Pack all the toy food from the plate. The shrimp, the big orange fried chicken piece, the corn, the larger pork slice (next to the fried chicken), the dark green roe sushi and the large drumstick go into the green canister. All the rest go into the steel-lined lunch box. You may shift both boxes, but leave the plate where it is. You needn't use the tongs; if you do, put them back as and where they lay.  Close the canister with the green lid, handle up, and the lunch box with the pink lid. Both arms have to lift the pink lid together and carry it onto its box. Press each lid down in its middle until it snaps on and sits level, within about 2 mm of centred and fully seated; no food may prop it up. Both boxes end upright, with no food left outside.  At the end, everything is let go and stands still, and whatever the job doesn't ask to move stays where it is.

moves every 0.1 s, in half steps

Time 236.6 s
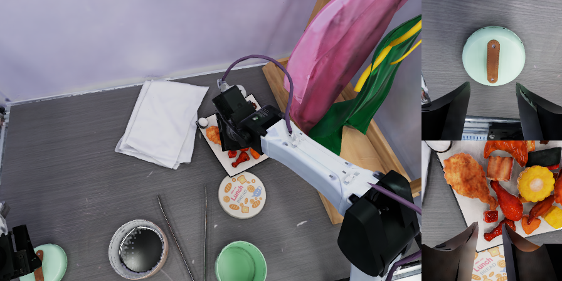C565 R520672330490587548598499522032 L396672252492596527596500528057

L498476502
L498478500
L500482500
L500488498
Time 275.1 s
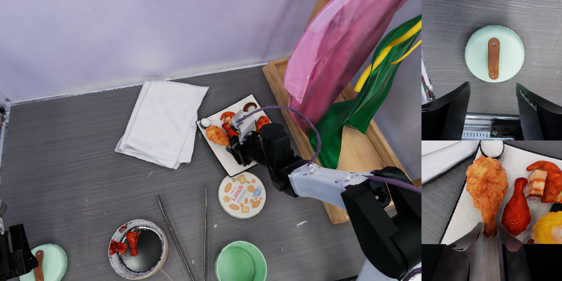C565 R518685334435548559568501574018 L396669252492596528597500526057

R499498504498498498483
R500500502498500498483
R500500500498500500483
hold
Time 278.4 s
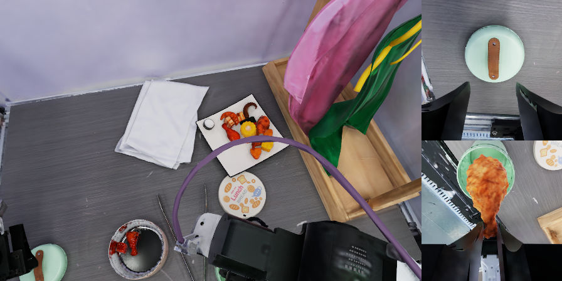C565 R526629249479597508533500594018 L396669252492596528597500526057

hold
hold
hold
hold
hold
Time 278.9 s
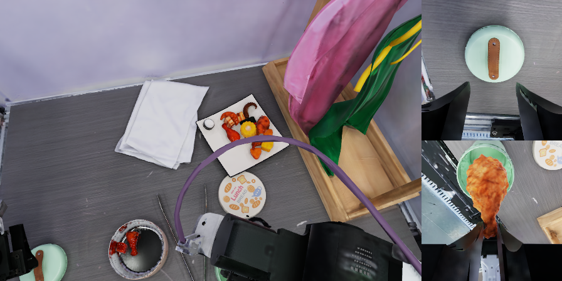C565 R526629249478597508533500594018 L396669252492596528597500526057

hold
R500504498
R500504500
R500504500
R500504500
R498504500
hold
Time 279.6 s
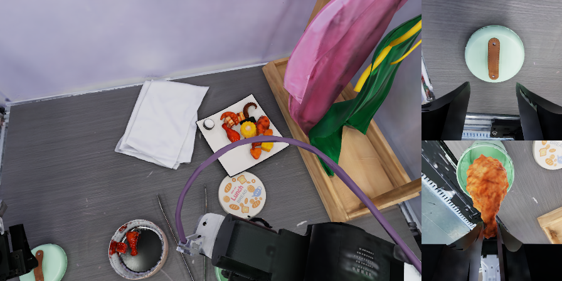C565 R526629249478597508533500594018 L396669252492596528597500526057

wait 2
R493522493497498493490
R486540487496498489490
R482558486493498482490
R473566490492500480490
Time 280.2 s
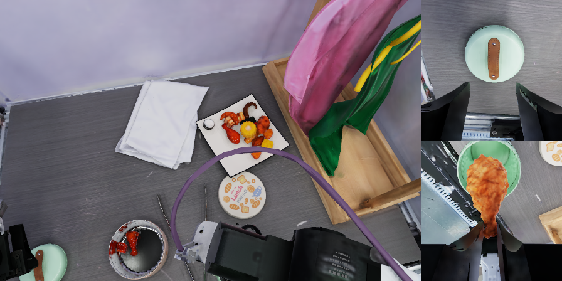C565 R527634247485599505531500595018 L396669252492596528597500526057

R471572500494504480490
R475572503493504482490
R481572502496504489490
R483568503
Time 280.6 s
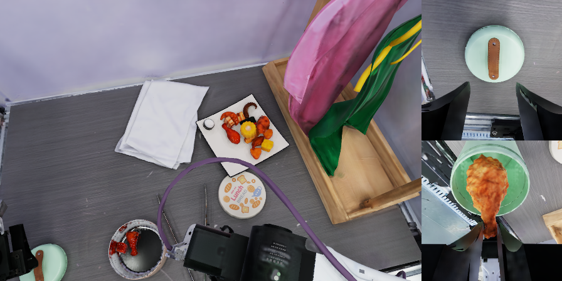C565 R525645247496600502531500595018 L396669252492596528597500526057

R485570501
R483568503
R481568504501502506490
R478564506502502509490
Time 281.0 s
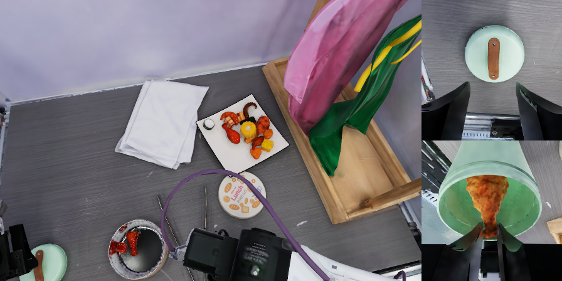C565 R526656247499600501532500595018 L396669252492596528597500526057

R476562507502502509490
R474562509502502509490
R476542509502502509490
R478524508502502509490
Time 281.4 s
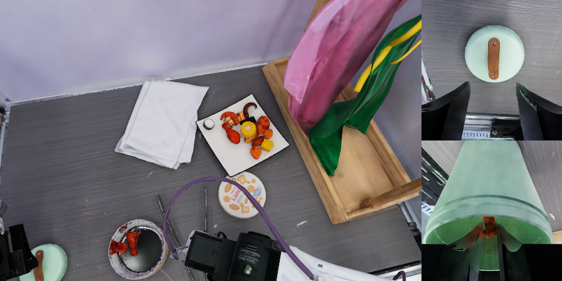C565 R525664248497600502532500595018 L396669252492596528597500526057

R482510507501502506490
R489508506
R493506503
R495506503
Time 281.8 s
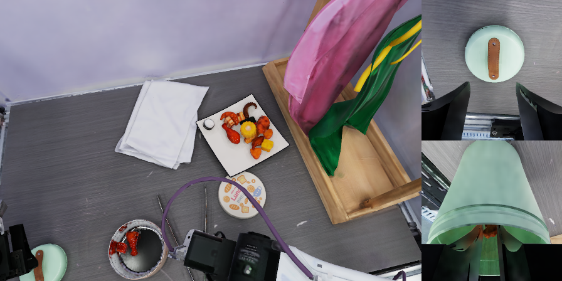C565 R523664248494600502532500595018 L396669252492596528597500526057

R498506502498502500514
R498506502498502498507
R498504500498502498506
hold
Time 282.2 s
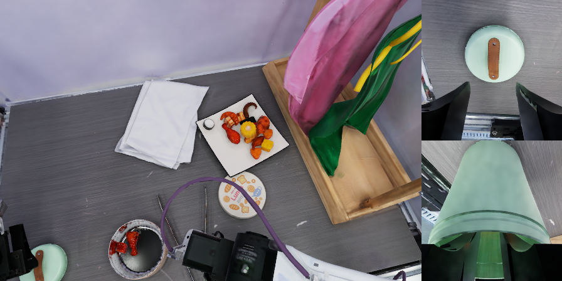C565 R523665248495600502532500595025 L396669252492596528597500526057

hold
hold
hold
hold
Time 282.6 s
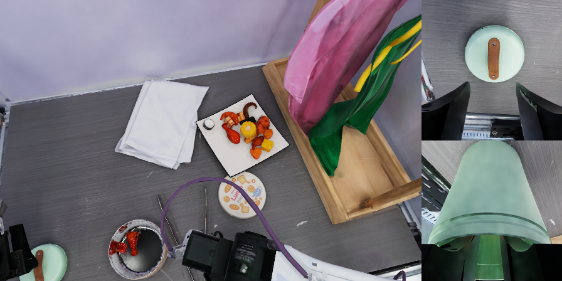C565 R523666248495600502532500595025 L396669252492596528597500526057

hold
R500466500
R500436500
R500402500
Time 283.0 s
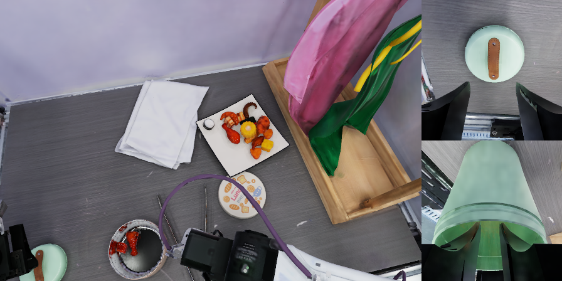C565 R522663248495600502532500595025 L396669252492596528597500526057

R504386499
R515388495
R524398493498498489500
R521416535508508500518
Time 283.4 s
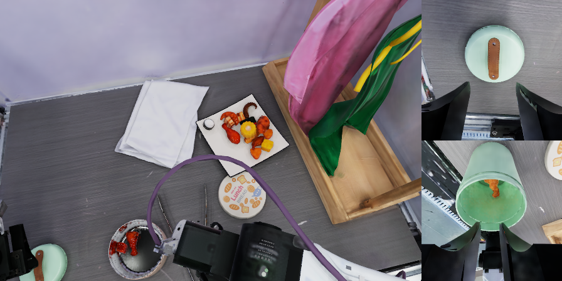C565 R519645249489599504532500595025 L396669252492596528597500526057

R514430579521516515518
R511450627530530521514
R504462660538536524500
R493466674545536532500
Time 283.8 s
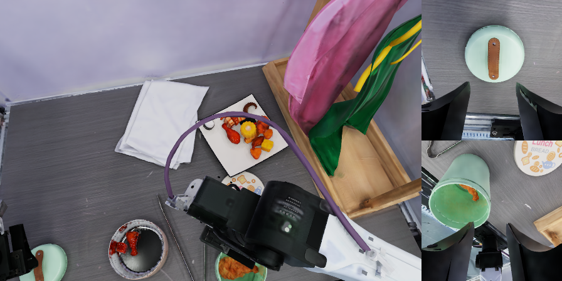C565 R521638263486598512546496588043 L396669252492596528597500526057

R483470682548536536500
R480472688551536539500
R477472691553538540500
R476482695555542542500
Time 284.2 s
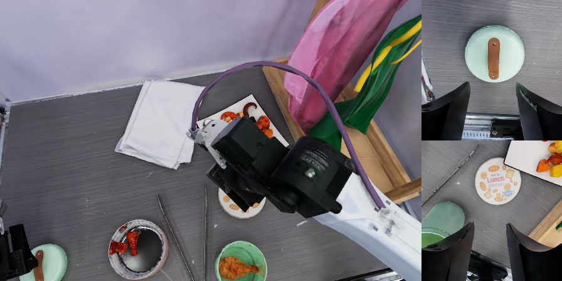C565 R520635292474589538568489572043 L396669252492596528597500526057

R476490697557546542500
R477514691558550545500
R478526687562552547500
R481550670561554549500
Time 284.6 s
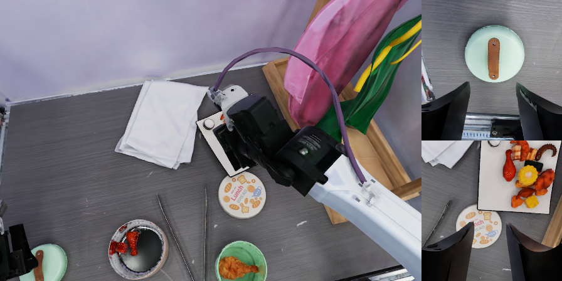C565 R520643315473575561585489552043 L396669252492596528597500526057

R484556658563554552500
R488570638559552549500
R491578625558550547500
R499592596544542534500
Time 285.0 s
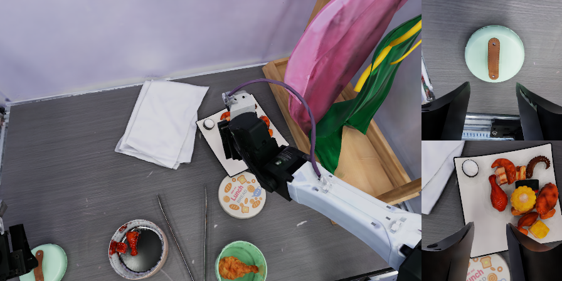C565 R520661329478561576594494533043 L396669252492596528597500526057

R508600569530536521500
R508550551523524515500
R504502540522518513500
R501466533522512513500
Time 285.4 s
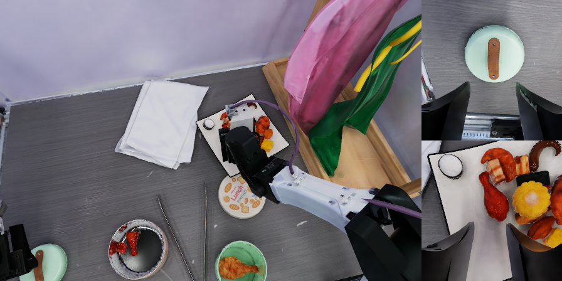C565 R521678334484556581598497521043 L396669252492596528597500526057

R502460529520510510500
R504468521517508508500
R507472518515508505500
R507476514511506504500
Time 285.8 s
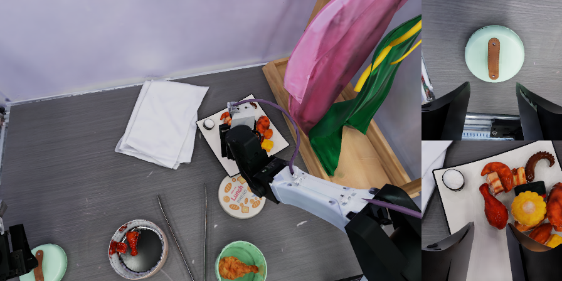C565 R521676336484552584598499519043 L396669252492596528597500526057

R507484507508504502500
R505488503
R502490500
R500492498
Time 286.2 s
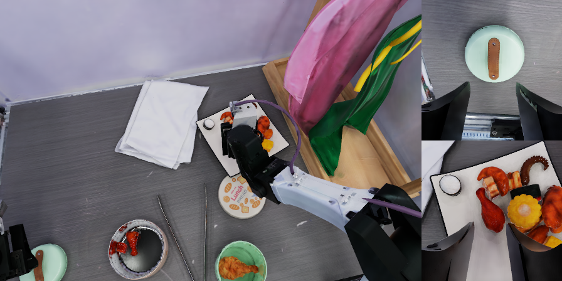C565 R522675338486549586599499517043 L396669252492596528597500526057

R498492498
R498492498
R498494500
R498496498
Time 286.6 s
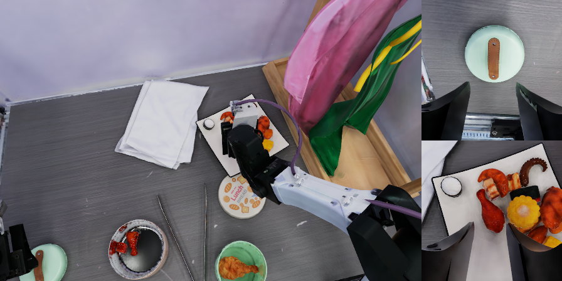C565 R522674338486548586599499517043 L396669252492596528597500526057

hold
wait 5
R505510497498480500500
R511516496498460500500
R501524513504462503500
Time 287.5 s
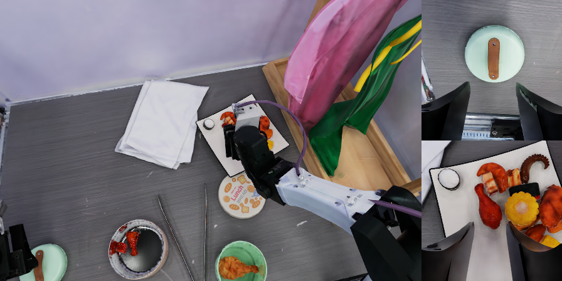C565 R524676337481550584597498524043 L396669252492596528597500526057

R481522533511472508500
R462526535511480508500
R459548528505484505500
R472558517498490502500
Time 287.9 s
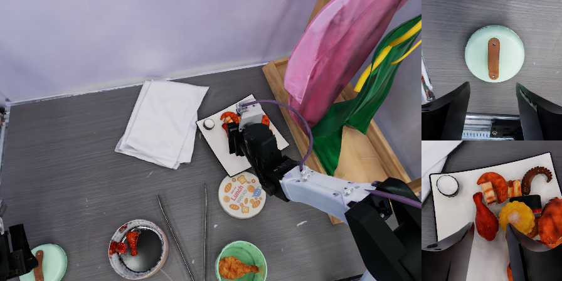C565 R523677341473545585595500531043 L396669252492596528597500526057

R481560510494492499500
R489556502493496496500
R491540502494496499500
R489526504
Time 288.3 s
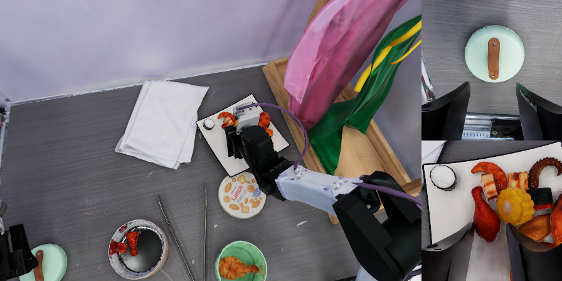C565 R523682341473548584595499532043 L396669252492596528597500526057

R491522504
R489522504
R489522504
R489522504
R489522504
R491520504
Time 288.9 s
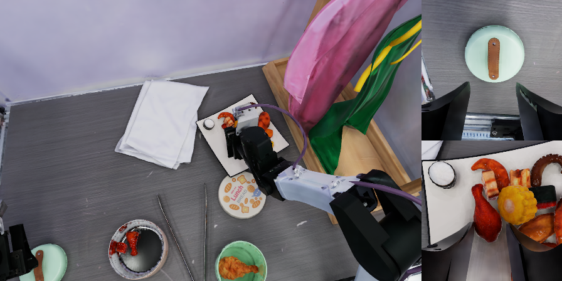C565 R523685341472549583595499532043 L396669252492596528597500526057

R491510504
R493496507
R495496505
R497496504
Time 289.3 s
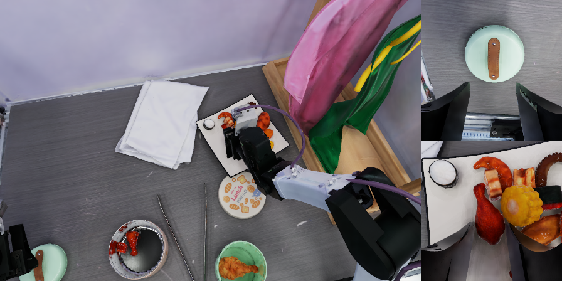C565 R522685341471549582594500533043 L396669252492596528597500526057

R498496502
hold
hold
R502498502500500500460
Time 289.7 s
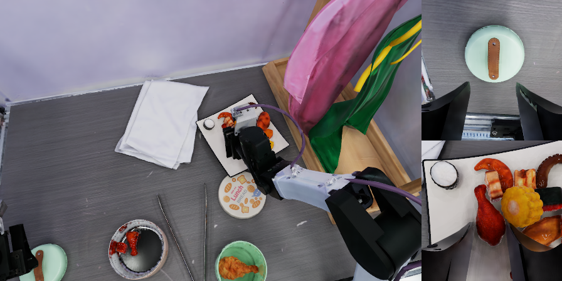C565 R522685341471548582594500533039 L396669252492596528597500526057

R502500500500500500460
R502500500500500500466
R500500498500500500467
R500502498500500500467
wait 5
R506466481496498497490
R514430464493498494490
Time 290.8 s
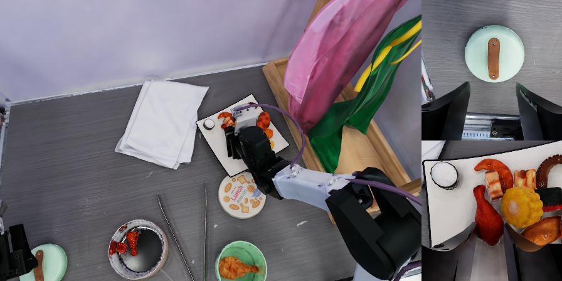C565 R522685341471549582594500533034 L396669252492596528597500526057

R520400433483488484490
R524376411476480479490
R518364393469468471490
R514368382462460466490
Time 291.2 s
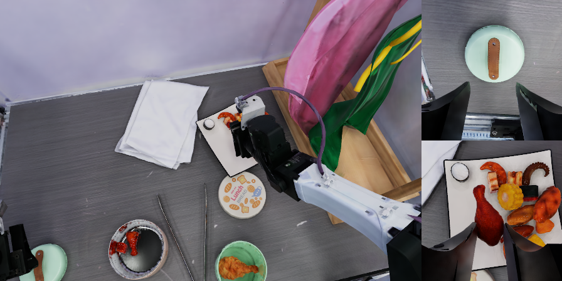C565 R525664333469556577591496540034 L396669252492596528597500526057

R510376371457456461490
R516382362455454460490
R519396347454454458490
R522406335454454458490
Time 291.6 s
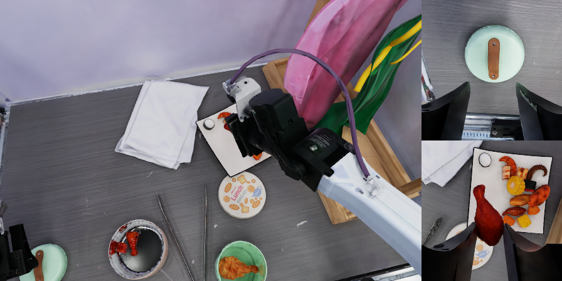C565 R523641320464570562581490558034 L396669252492596528597500526057

R521426319458454459490
R519440310459454461490
R522468302461458463490
R522482302463460464490
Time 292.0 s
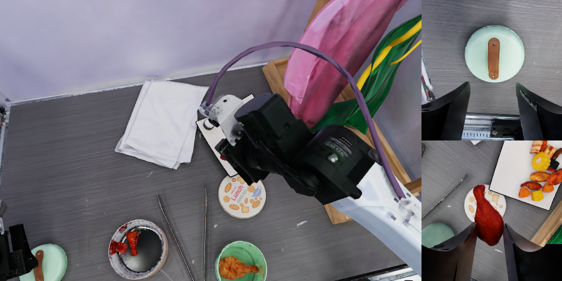C565 R520631297464583542564489576034 L396669252492596528597500526057

R524500305463462464490
R523506309463464462490
R522502313465466464490
R522496315464468466490
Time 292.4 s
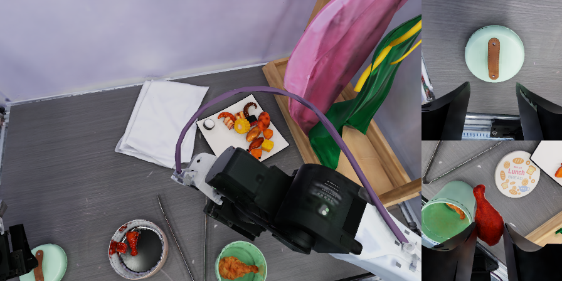C565 R518632271470593522544493590034 L396669252492596528597500526057

R518498334470470469490
R515506356474472470490
R519512406481484476490
R523510446486494481490
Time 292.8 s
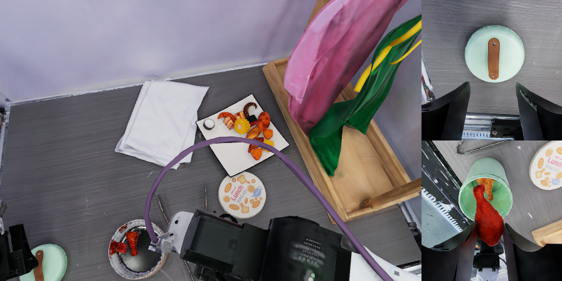C565 R516632252476597509528499596034 L396669252492596528597500526057

R528502475491502486490
R528500485494504489490
R525498487496504489490
R523498486496504489490
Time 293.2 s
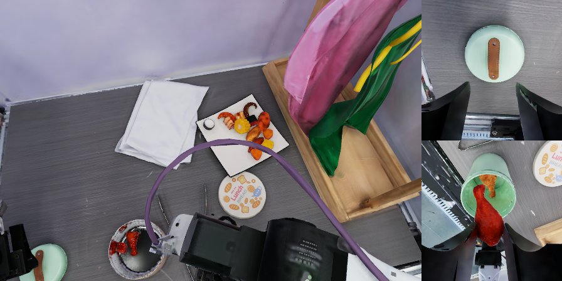C565 R517633251478597507529499596034 L396669252492596528597500526057

R521498488496502491490
R514498491497500493490
R507502493
R503502496
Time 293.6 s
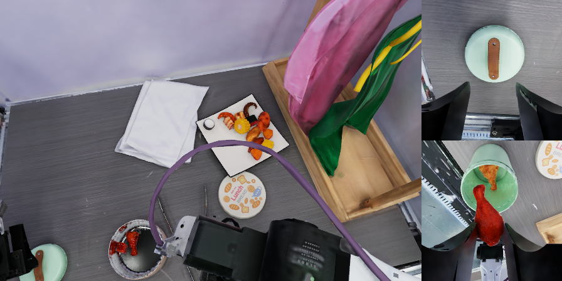C565 R520632250482598506530500595034 L396669252492596528597500526057

hold
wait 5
R496522499
R494542499
R495562497
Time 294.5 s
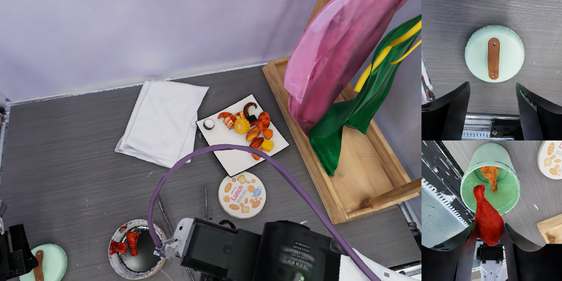C565 R520636249484599505529500596034 L396669252492596528597500526057

R496568497
R494560501502502511490
R491554502503502513490
R491554502505502515490
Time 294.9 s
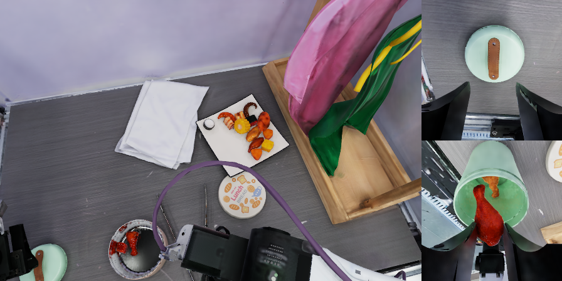C565 R520648249487599504529500596034 L396669252492596528597500526057

R489556504503502513490
R491560504504502511490
R489558504504502511490
R489560504503502513490
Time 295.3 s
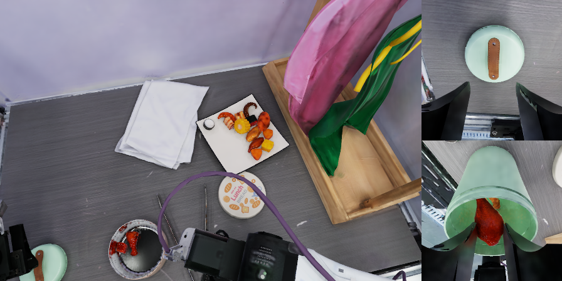C565 R520658249487599504529500596034 L396669252492596528597500526057

R491560502503500513490
R489538502503500513490
R489516504503500513490
R487498503503500513490
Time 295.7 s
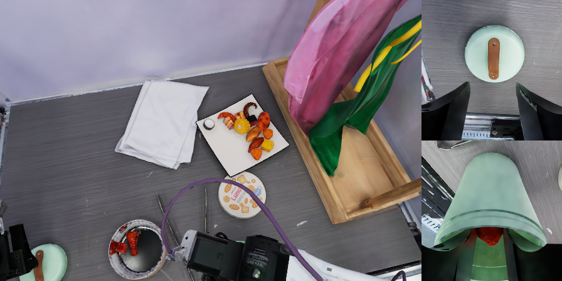C565 R520665249485599505529500596034 L396669252492596528597500526057

R493496503502500509490
R500496500503500507490
R502496500503500507490
R502496500501500504514
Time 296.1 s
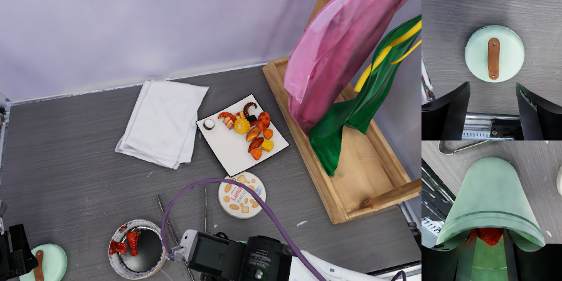C565 R519664249482598506529500596034 L396669252492596528597500526057

R502498498502500502507
R502500500500500500506
R502502500
hold
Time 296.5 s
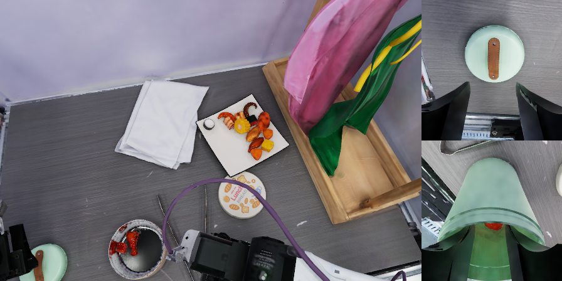C565 R519664249481598506529500596041 L396669252492596528597500526057

hold
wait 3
R502474500
R502446500
R502410500
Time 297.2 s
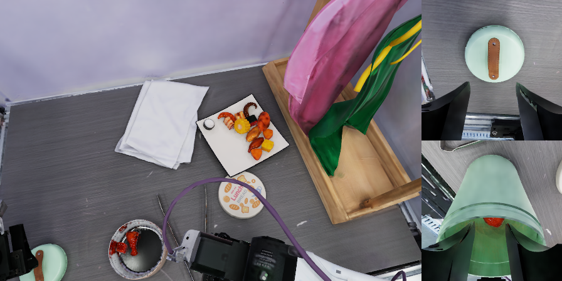C565 R519661249482598506529500596041 L396669252492596528597500526057

R498384502
R504384499
R515398497497500493500
R521426535504500493524
